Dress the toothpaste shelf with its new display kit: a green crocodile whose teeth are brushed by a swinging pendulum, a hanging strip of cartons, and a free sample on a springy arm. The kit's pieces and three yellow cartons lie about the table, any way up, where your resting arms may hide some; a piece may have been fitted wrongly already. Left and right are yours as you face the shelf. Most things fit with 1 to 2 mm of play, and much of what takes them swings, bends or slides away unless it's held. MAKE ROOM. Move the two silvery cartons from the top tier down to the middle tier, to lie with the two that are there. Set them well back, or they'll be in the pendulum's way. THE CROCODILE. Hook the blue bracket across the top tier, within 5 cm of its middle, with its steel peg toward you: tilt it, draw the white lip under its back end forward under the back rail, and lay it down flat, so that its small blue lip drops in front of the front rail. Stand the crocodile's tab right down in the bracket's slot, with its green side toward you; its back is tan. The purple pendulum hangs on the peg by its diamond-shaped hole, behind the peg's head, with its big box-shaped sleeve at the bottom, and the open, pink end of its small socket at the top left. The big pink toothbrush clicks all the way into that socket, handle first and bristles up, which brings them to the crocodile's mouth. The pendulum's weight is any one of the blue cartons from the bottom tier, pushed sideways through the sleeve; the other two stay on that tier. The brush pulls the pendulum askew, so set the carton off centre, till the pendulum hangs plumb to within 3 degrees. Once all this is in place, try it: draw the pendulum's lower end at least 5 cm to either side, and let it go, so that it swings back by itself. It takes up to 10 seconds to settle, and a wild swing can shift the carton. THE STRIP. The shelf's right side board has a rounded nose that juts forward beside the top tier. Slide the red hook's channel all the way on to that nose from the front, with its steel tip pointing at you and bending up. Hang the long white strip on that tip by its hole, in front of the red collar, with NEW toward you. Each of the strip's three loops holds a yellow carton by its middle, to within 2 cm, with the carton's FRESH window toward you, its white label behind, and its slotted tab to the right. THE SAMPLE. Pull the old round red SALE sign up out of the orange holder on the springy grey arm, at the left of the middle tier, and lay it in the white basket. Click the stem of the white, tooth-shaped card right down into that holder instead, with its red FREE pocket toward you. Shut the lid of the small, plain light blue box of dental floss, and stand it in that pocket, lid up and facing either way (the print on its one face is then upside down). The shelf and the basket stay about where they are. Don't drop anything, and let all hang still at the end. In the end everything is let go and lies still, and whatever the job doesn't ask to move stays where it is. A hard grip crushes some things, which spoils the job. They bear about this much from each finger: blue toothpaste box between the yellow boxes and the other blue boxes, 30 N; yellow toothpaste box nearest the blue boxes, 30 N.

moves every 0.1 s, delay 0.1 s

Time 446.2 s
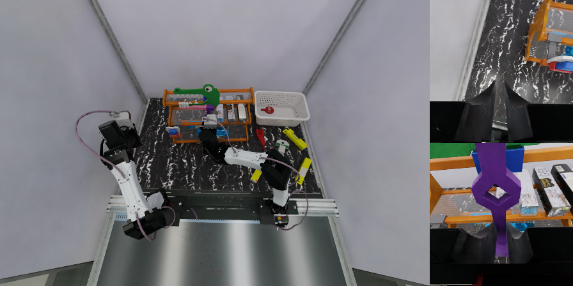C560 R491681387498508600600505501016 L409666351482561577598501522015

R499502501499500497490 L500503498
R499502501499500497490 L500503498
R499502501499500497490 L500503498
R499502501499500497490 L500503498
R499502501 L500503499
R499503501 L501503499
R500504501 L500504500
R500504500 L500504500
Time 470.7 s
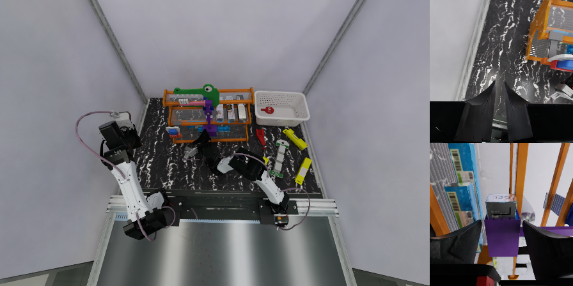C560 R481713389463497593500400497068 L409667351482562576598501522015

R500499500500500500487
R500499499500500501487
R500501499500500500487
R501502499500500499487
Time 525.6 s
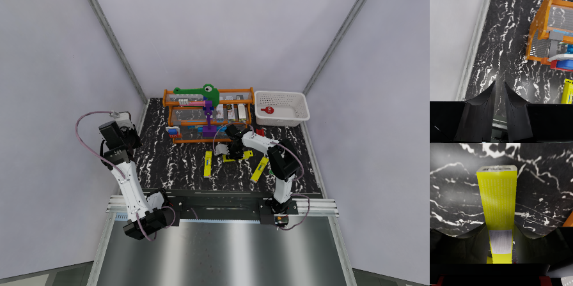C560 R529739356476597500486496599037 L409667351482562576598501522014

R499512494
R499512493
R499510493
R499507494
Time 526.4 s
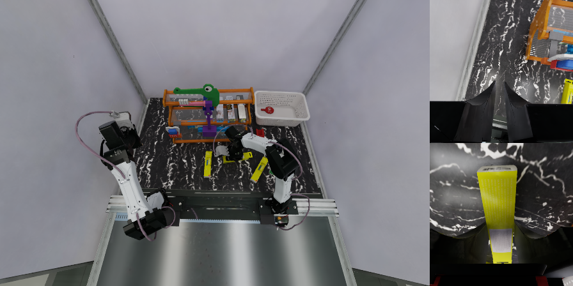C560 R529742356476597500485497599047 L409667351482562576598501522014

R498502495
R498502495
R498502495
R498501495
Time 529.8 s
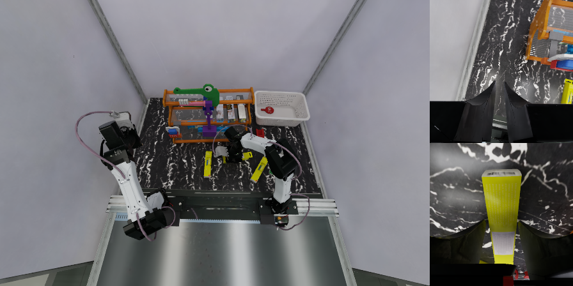C560 R529743354477597498485499599056 L409667351482562576598501522014

R516448509504504504522
R520444519510510509516
R523446523513514512500
R526455523513518513500
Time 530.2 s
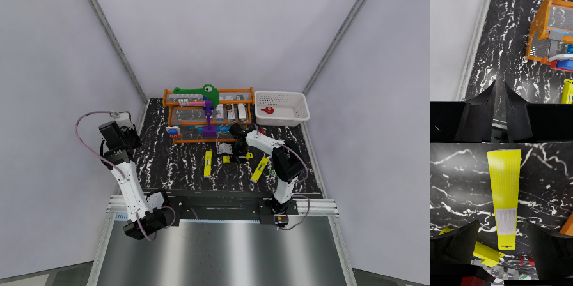C560 R534733355474597499491498600077 L409667351482562576598501522014

R528466519512520513500
R525477517512521513500
R521482519513521514500
R517485522515522515500
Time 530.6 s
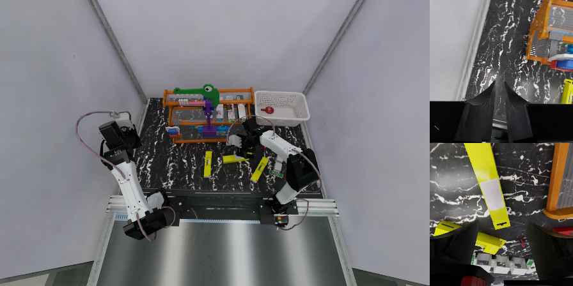C560 R543725359466593514511489599077 L409667351482562576598501522014

R514486525516522516500
R512488527517523516500
R511488529518523516500
R511487530519523515500
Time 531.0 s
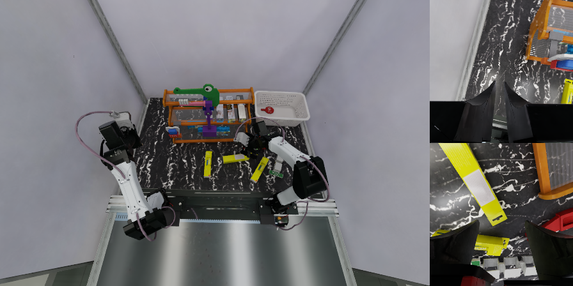C560 R548725363461587530533483593077 L409667351482562576598501522014

R512485531519524515500
R513483532520524516500
R515482533520525516500
R516482533521525515500
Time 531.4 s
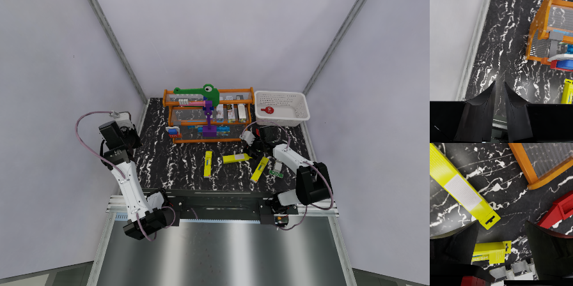C560 R552727366460579546554480582077 L409667351482562576598501522014

R517481534521525515500
R518480535522526514500
R521478536522527514500
R522478536523527513500
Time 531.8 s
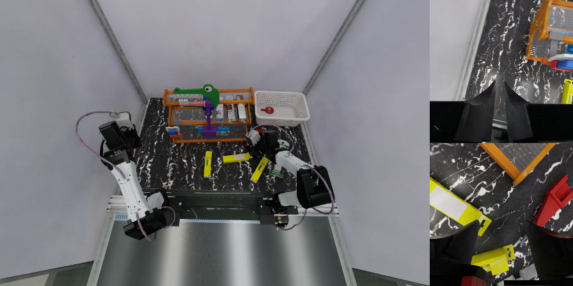C560 R556729371462569561572481566077 L409667351482562576598501522014

R523477537523527513500
R523480537523528513500
R524483538523528514500
R525491538522529514500
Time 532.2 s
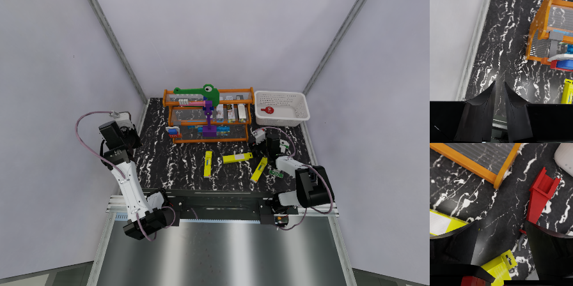C560 R561729376470558576587483547077 L409667351482562576598501522014

R526494538522529514500
R524491538523528513500
R521486537524525512500
R519481535524522511500
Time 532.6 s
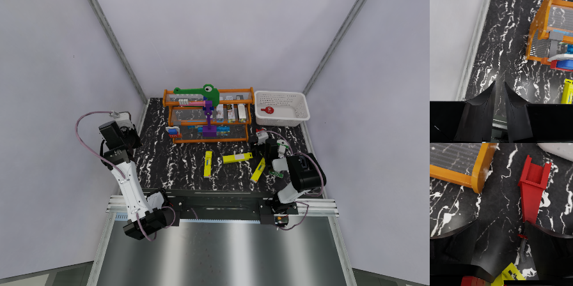C560 R566736382483549586596490525077 L409667351482562576598501522014

R518484527519520510500
R517489520515517508500
R517493514511515507500
R516496511509514505500
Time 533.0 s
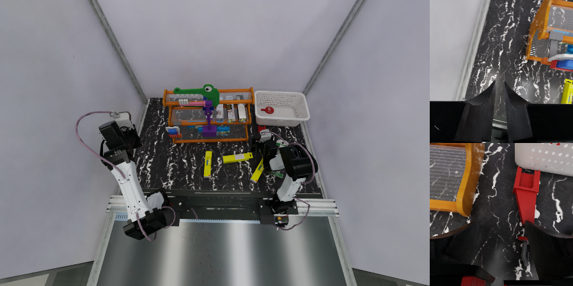C560 R569734390492534594599495511077 L409667351482562576598501522014

R516499508506513505500
R516502507505513504500
R515505506504512504500
R514505504502511503500
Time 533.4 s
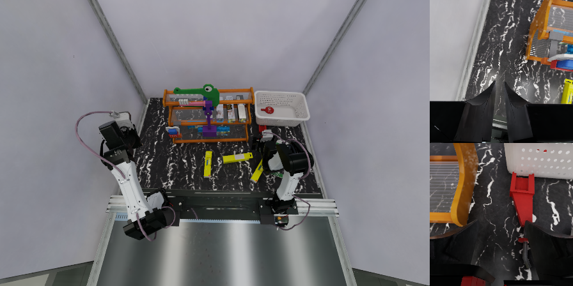C560 R570733392497526596600499504077 L409667351482562576598501522014

R512506502500509502500
R511506500498508501500
R511507500497507500500
R511507500497507500500
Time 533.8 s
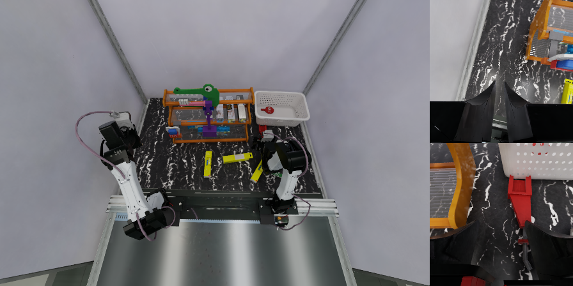C560 R571733393499524597600501501077 L409667351482562576598501522014

R511507500497506500500
R511507500497506500500
R511507500497506500500
R510507500497506500500
R510507500497506500500
R509507500497506500500
R509507500497505499500
R510507499497505499500
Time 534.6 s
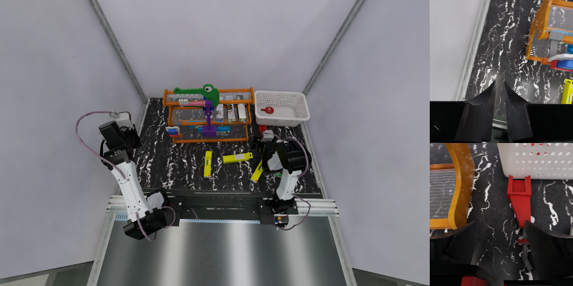C560 R571732393500523597600502500077 L409667351482562576598501522014

R510507499497505499500
R509507499497505499500
R508507499497505499500
R509507499497505499500
R509507499497505499500
R510507499497505499500
R509507499497505499500
R509507499497505499500
R509507499497505499500
R509507499497505499500
R509507499497505499500
R508507499497504499500
R507507499497504499500
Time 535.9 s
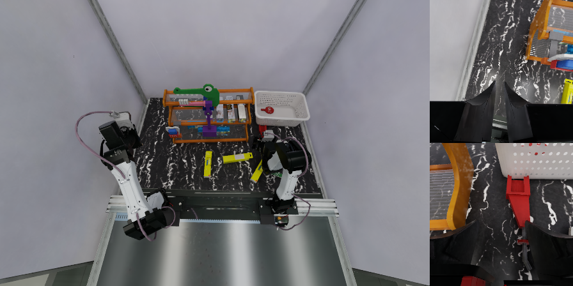C560 R572732393501523597600502499077 L409667351482562576598501522014

R506507499497503499500
R506507499497503499500
R506503497496503499500
R505499496494503498500
R504491497495504499500
R505482500497504499500
R513483508500506500500
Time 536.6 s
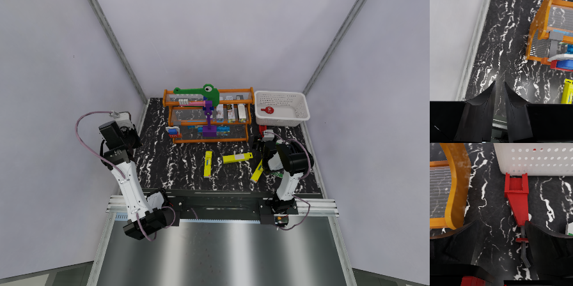C560 R573733392503528596600501497077 L409667351482562576598501522014

R517483516503506500500
R517482519505506501500
R517484521506506501500
R514486521506505501500
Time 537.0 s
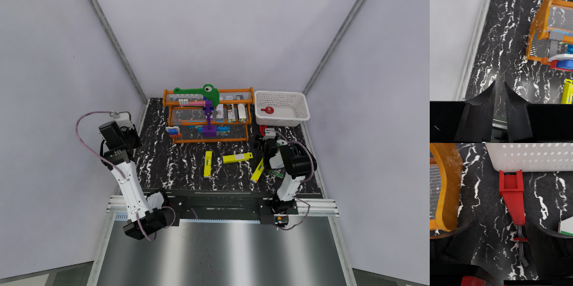C560 R576733393507533594600500493077 L409667351482562576598501522014

R512487521507504500500
R510487518507503500500
R507488516507503500500
R505483519509502500500
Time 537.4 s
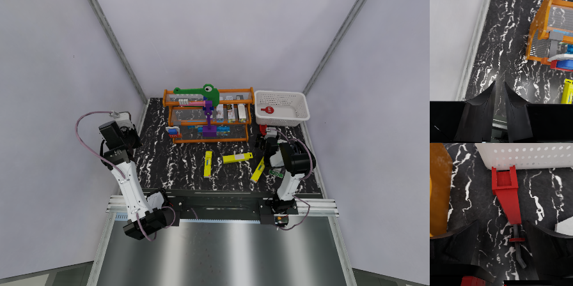C560 R579736395510535593599500490077 L409667351482562576598501522014

R504481521510501500500
R504481522510501500500
R504482521510501500500
R503482518510501500500
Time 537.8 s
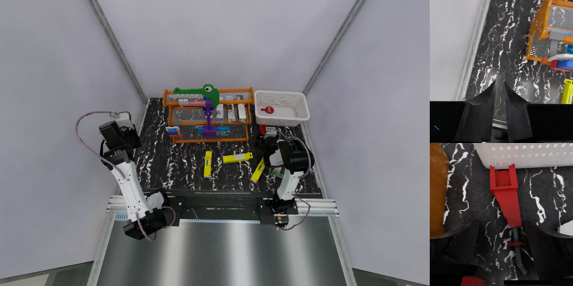C560 R580738397510535593599500489077 L409667351482562576598501522014

R503482515509501500500
R503483512508501500500
R503483512508501500500
R503483512508501500500
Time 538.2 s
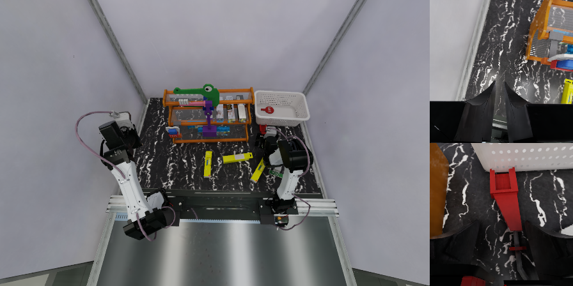C560 R580737398510534593599500489077 L409667351482562576598501522014

R503482512508501500500
R503483511508501500500
R503483511507501500500
R503483511507501500500
R503483511507501500500
R503483511507501500500
R503483511507501500500
R503483511507501500500
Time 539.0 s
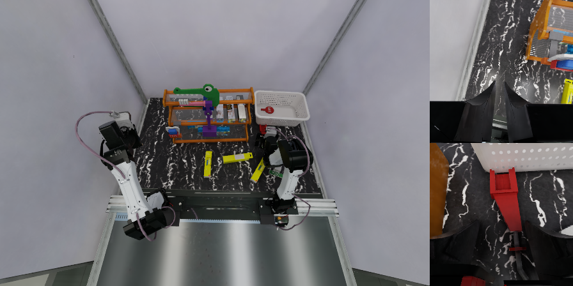C560 R580737398510534594599500489077 L409667351482562576598501522014

R502484510507500500500
R501487507506500500500
R500489505505500500500
R499492504504500500500
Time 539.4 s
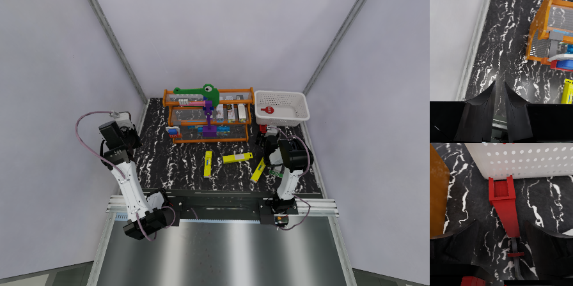C560 R581735400511531595599501488077 L409667351482562576598501522014

R499493503503500500500
R499493503
R499494503
R499494503
R499494502
R499494502
R499495502
R499494502
R501499512503496499500
R502502520503494499500
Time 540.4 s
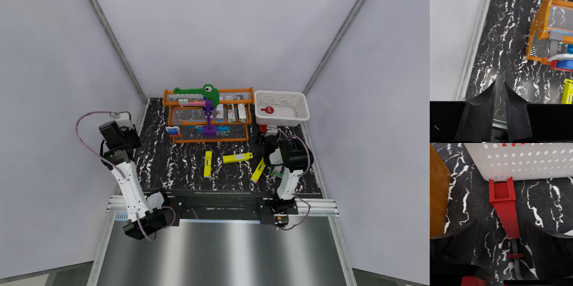C560 R581735400511530595599501488077 L409667351482562576598501522014

R501502521503493499500
R499501519502493498500
R496499517502494498500
R496498514502495498500
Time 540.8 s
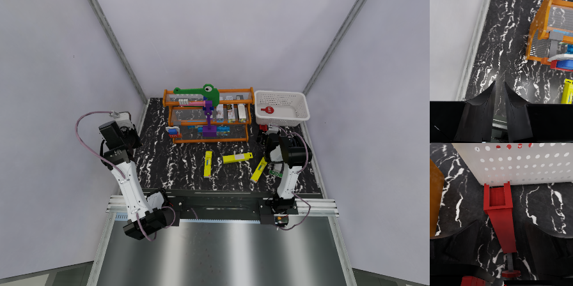C560 R583737406509529595599502490077 L409667351482562576598501522014

R497502512501496498500
R498503508500497498500
R497503509500497498500
R497502509500497498500
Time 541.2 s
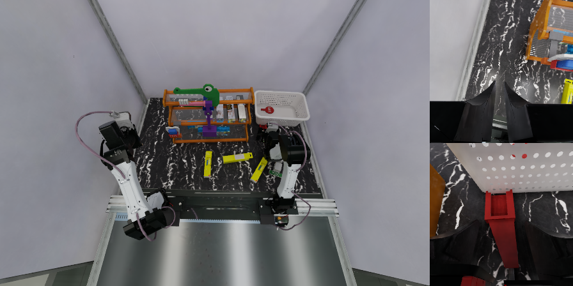C560 R583737410508528596600503491077 L409667351482562576598501522014

R498502509500497498500
R498504509500497498500
R498504507499497497500
R498504504499497497500
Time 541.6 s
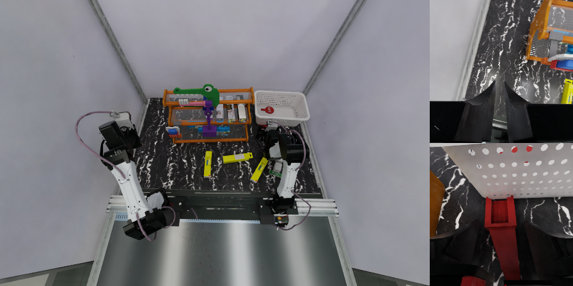C560 R583737413507526596600503491077 L409667351482562576598501522014

R498503501499497498500
R498503499499498498500
R498503499499498498500
R498503499499498498500
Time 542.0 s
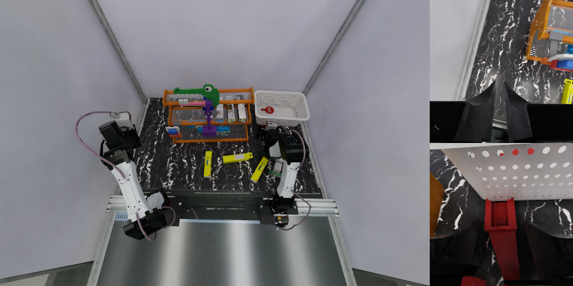C560 R583737414507526596600502492077 L409667351482562576598501522014

R498503499499498498500
R498503499499498498500
R498503499499498498500
R498503499499498498500
R498503499
R498503499
R498503499
R498502499
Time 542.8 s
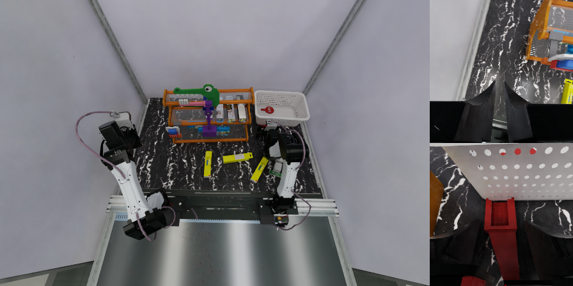C560 R582737414507526596600501493077 L409667351482562576598501522014

R498502499
R498502499
R498502499
R498502499
R499502499
R499502499
R499502499
R499502499
R499502499
R499502499
R499502499
R499502499
R500502499499500500460
R500502499499500500460
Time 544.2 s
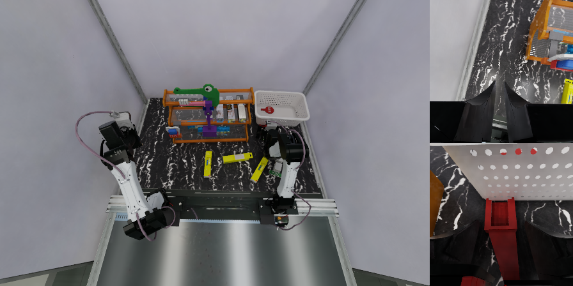C560 R582737414506526596600500493072 L409667351482562576598501522014

R500502499499500500460
R501502499499500500460
R501502499499500500460
R501502499499500500460
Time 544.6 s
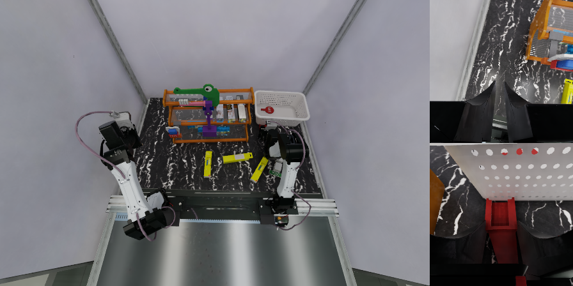C560 R582737414506526596600500494049 L409667351482562576598501522014

R499502499
hold
R500502499
hold
R500502499
R499502499
R499502499
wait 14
R499487483497500500490
R497472466496500500490
R498463460497500500490
R499454465
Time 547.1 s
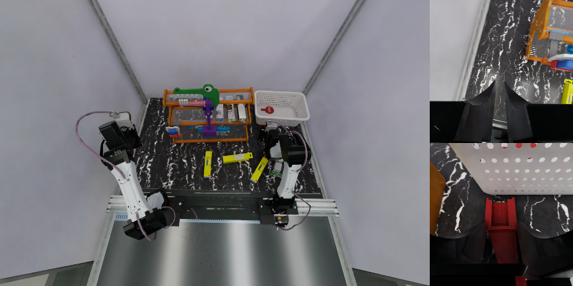C560 R582736408506533594600500494049 L409667351482562576598501522014

R498447480508500500490
R498446483510500500490
R495442481510500495490
R492437480510500490490
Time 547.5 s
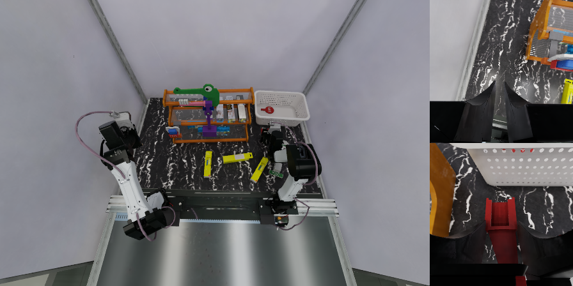C560 R582727399505535593600500495049 L409667351482562576598501522014

R487434484510500482490
R487437486509502477490
R490444488507504472490
R493444491507505471490
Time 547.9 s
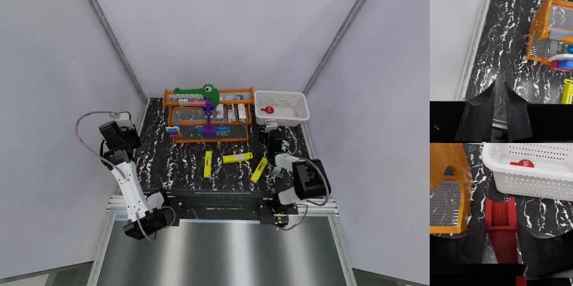C560 R574713393503532595599486501049 L409667351482562576598501522014

R495436496510505470490
R496431498512505471490
R496432499513506471490
R496436499513506471490
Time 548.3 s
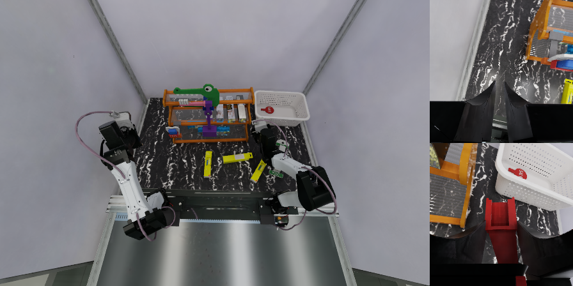C560 R567705389508532594591458506049 L409667351482562576598501522014

R496439499513506471490
R497441499513506472490
R496442500513506473490
R495444501513505474490
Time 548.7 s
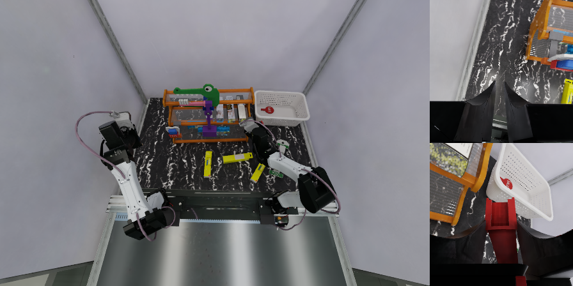C560 R562696388513526596574433508049 L409667351482562576598501522014

R494447502513505474490
R493451501512505474490
R492450501513505474490
R491446501514505476490
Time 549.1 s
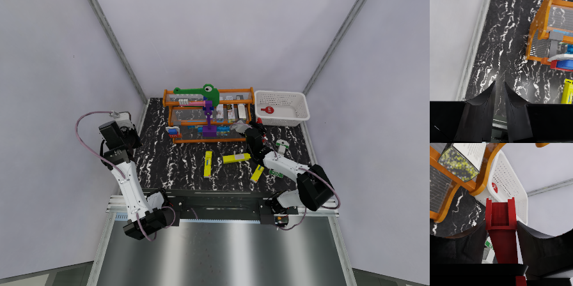C560 R557691388517521596551414510049 L409667351482562576598501522014

R490444501515504477490
R490443500515504478490
R490444499514504478490
R490445498514504478490
